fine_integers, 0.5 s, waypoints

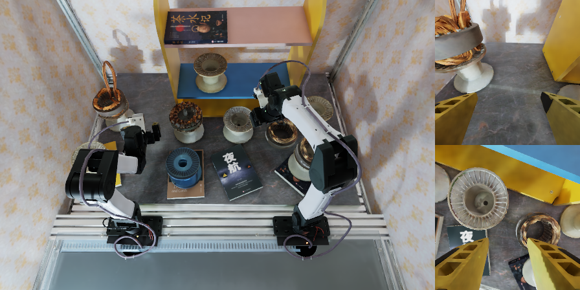R 372 -177 158, 32 11 -94, 33 -94 0, 56. L 388 316 88, 91 15 -38, 16 -99 -1, 93. Camera -177 -13 949, 48 1 -87, 0 -100 -1
37187,-17694,15783,-29972,-5077,-5304,5598,38841,31635,8804,-25228,-1860,-16908,9300

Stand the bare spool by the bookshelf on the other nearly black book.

40174,-15080,13983,-29801,-3813,-6977,5580,38855,31660,8840,-25206,-1862,-16914,9300
